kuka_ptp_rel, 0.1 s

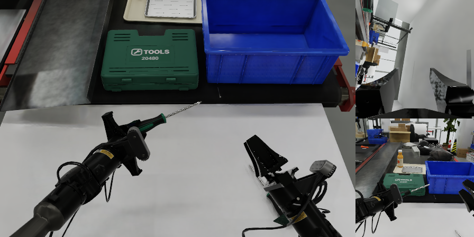R joints 8 68 -32 -31 -55 96, 329 -158 367, 78 53 33, -46 14 87, 53. L joints -23 94 -66 48 -4 8, 457 83 240, 83 -43 -35, 52 37 77, 31. Camera 1 1 883, 61 -2 -79, -3 -100 1

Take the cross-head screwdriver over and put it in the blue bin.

R: GRIP(52.7)
L: PTP_REL {A1 -0.64, A2 -1.16, A3 0.25, A4 -0.63, A5 -1.13, A6 4.08}
L: GRIP(0.0)
